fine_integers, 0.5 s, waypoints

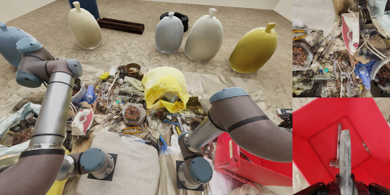R 238 -743 390, -4 10 -99, -63 77 10, 20. L 375 504 498, 26 -2 -97, 7 100 0, 88. Camera -117 4 1051, 62 4 -78, 9 -100 2
23764,-74314,39043,10599,-29462,-1687,2016,37492,50394,49809,957,28807,-150,8760

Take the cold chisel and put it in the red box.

23578,-75019,38662,10696,-29449,-1621,17,37485,50548,49705,946,28843,-119,8760
